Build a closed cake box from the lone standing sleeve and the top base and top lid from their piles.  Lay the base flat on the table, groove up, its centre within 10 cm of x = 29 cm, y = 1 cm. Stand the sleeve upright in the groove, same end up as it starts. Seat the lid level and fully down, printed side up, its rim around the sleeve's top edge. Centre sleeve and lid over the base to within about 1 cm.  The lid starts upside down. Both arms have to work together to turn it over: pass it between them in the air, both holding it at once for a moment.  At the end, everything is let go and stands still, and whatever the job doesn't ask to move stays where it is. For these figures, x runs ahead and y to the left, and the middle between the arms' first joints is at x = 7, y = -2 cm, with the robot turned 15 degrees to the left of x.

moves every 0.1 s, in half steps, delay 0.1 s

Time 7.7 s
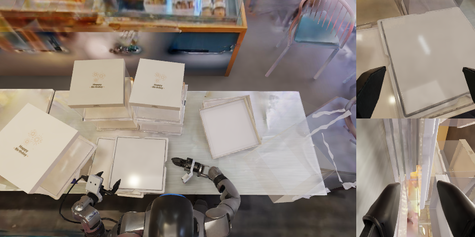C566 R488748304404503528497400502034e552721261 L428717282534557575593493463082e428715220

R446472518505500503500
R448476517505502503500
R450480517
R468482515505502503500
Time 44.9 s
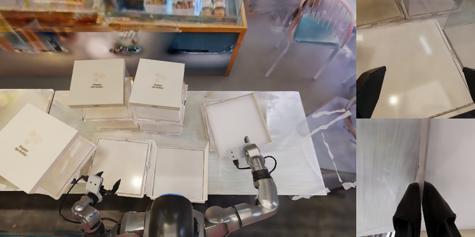C566 R578735313513596525472479594003e574683255 L428717282534557575593493463082e428715220

R497478521510502503498
R497478521511502505498
R499478520511502505498
R499478520510504503498
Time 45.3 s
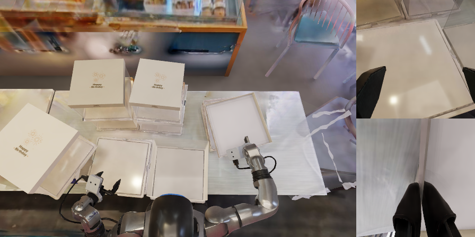C566 R578735313512596525472479594003e574683255 L428717282534557575593493463082e428715220

R499478522512504502498
R499478522512504502498
R497478521511502505498
R499478520511502505498
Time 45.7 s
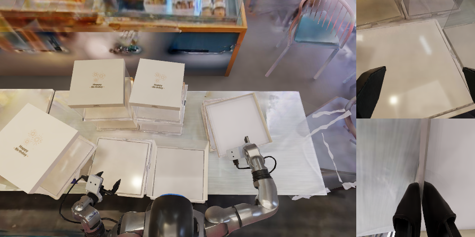C566 R578735313513596525473479594003e574683255 L428717282534557575593493463082e428715220

R499478520510502503498
R499478520510504503498
R499478520510504503498
R499478520512504502498
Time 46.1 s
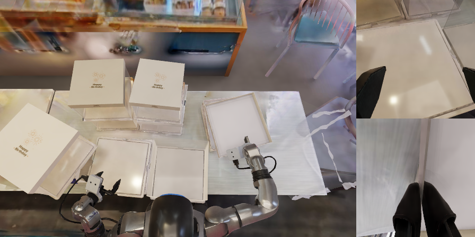C566 R578735313513596525472479594003e574683255 L428717282534557575593493463082e428715220

R499478522513502504498
R497478523513502504498
R497480521511502505498
R497480521510504503498
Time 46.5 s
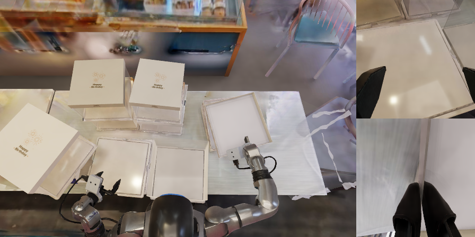C566 R578734313512596525472479594003e574683255 L428717282534557575593493463082e428715220

R499480520510504503498
R499480520510504503498
R497480521511502505498
R497480521511502505498
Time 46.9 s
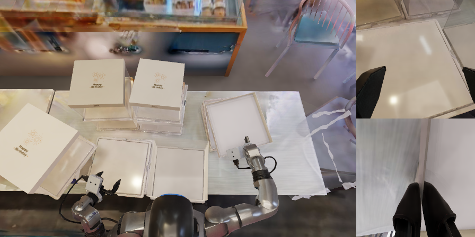C566 R578734313513596526473479594003e574683255 L428717282534557575593493463082e427714220

R487454564532488510498 L504478499498524500500
R479426610553476515498 L510456499496548501500
R474404629569470517498 L518440501498564498493
R472398621571470516498 L525440505499566494493
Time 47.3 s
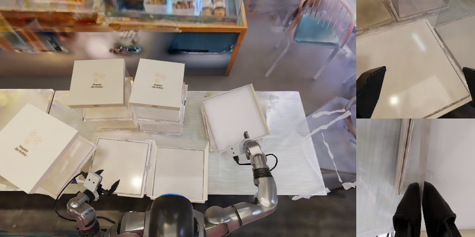C566 R575728325503589545463459583003e573684257 L430711282549559565582494443079e422708223

R472394601575472516498 L538442515505564491490e462434534
R464390592575472516498 L550444523509562489494
R462386576579476513498 L566446535516554484490
R461388566578478511498 L577450546520546481493
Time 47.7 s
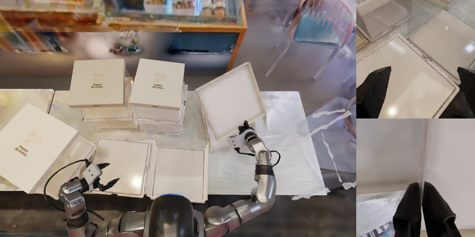C566 R570714340487565574455429554003e572685259 L438701286572553544556494417068e416698230

R453388553580480509498 L588456554525536478491e493480551
R450386543581480505498 L595462557527528476494e497484549
R442390532583482501498 L599464559530518472500
R443390524585484498498e498534502 L599464559534512471500
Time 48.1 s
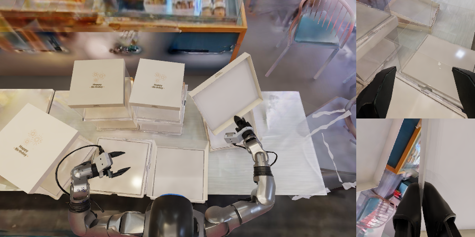C566 R561703346474531592451414515003e573687259 L453693297585536539540504408059e416697240

R439394515584484496498e495542507 L596468553534506471500
R443392510586488494498 L595470547534504471500
R452388503586492494498 L593472542536500469500
R451402497580492493498 L592470540538498468500
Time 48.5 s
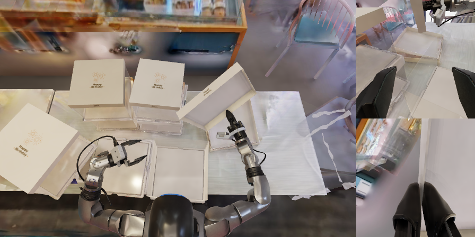C566 R549693348464492593448419473003e571694260 L470688306590512542540516410059e419703250

R458412490574492494498 L590474536540496470500
R464418489572494494498 L590474534543494472500
R483442492548500497498 L589482528541494472500
R499458496528504500498 L586486526541494474500
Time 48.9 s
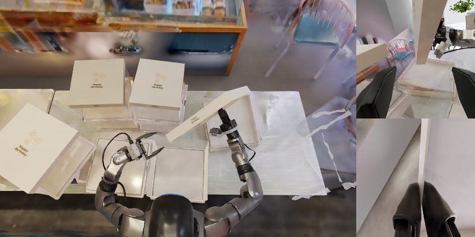C566 R540684347457463582448436444003e568699264 L486685313588484544547526416059e428713258

R512464498514504502498 L570486525528496486500
R510468501511504505498 L558482522518498496500
R510470501509504505498 L538482515508498501500
R510468501509504505498 L530486510
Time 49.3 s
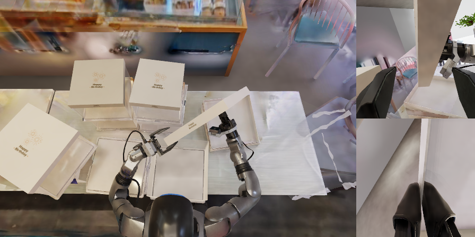C566 R541684346457462582447438443003e567700264 L497683317586473544551533420059e437718264

R508470501509502505498 L517490506
R508468499511502505498 L510490503
R508468499511502505498 L506490499
R510468501511504507498 L506488497
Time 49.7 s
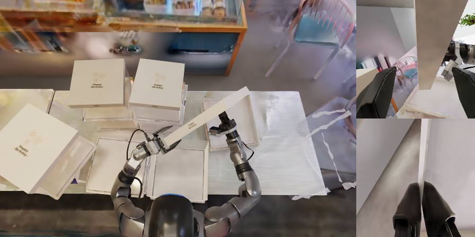C566 R540684346457462582447438443003e567700264 L498683318586474544551533420059e438717265

R510468501509504507498 L506486497
R510468501509504507498 L504486497
R510470501509504505498 L504486497
R510468499511502505498 L504486497
